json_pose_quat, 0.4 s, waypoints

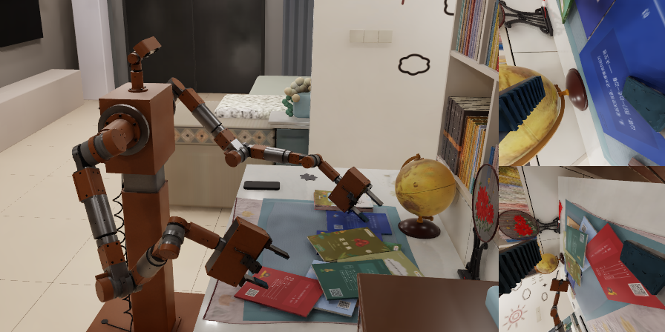R 516 -539 161, 79 29 -54, -51 -18 -84, 88. L 832 83 58, 73 -45 -51, -43 28 -86, 87. Base. Head 0 52. Camera 601 -1718 877, -12 93 -34, 99 12 0
{"right": {"position": [0.516, -0.539, 0.161], "rotation": [0.392, -0.719, 0.505, -0.272], "gripper": 0.088}, "left": {"position": [0.832, 0.083, 0.058], "rotation": [0.245, -0.417, 0.763, -0.429], "gripper": 0.087}, "base": [0.000, 0.000, 0.000], "head": [0.001, 0.908]}

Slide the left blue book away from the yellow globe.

{"left": {"position": [0.819, 0.082, 0.055], "rotation": [0.237, -0.422, 0.765, -0.424], "gripper": 0.088}, "head": [0.000, 0.905]}
